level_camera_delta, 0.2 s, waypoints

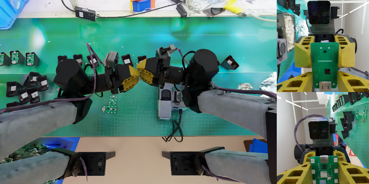R 5 359 234, -98 1 18, 1 100 0, 30. L -10 359 209, 98 0 20, 0 -100 1, 30. Camera 561, 0 92 40, 100 0 0

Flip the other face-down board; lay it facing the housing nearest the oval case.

R500500505500502500494 L500500500500500500527
